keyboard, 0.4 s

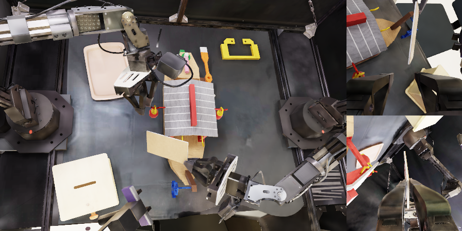R 154 637 92, -81 47 35, -58 -53 -62, 3. L 36 603 223, 29 75 -59, -45 -44 -78, 29. Camera 861, 17 93 32, 98 -18 0

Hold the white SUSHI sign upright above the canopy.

R> a13 f8 w19 i3 q5 l3 x3 L> d1 r1 x1
